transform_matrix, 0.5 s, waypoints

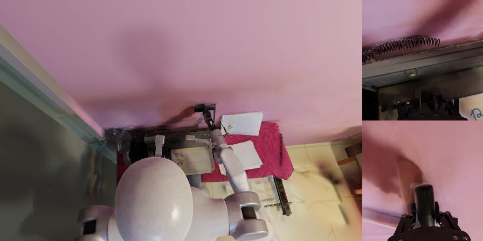R 490 -180 277, 97 26 -5, 4 6 100, 28. L 366 48 75, 71 -10 -70, -14 -99 0, 22. Camera 17 -48 1237, 40 -2 -92, -9 -100 -2
right matrix: -0.259 0.039 0.965 0.490 0.965 0.061 0.256 -0.180 -0.049 0.997 -0.054 0.277; gripper: 0.028
left matrix: 0.689 -0.135 0.712 0.366 -0.095 -0.991 -0.097 0.048 0.718 -0.001 -0.696 0.075; gripper: 0.022

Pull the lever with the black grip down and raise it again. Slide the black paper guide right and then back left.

right matrix: -0.258 0.037 0.965 0.495 0.965 0.060 0.256 -0.179 -0.048 0.998 -0.051 0.277; gripper: 0.046
left matrix: 0.689 -0.135 0.712 0.366 -0.095 -0.991 -0.096 0.048 0.718 -0.001 -0.696 0.075; gripper: 0.012
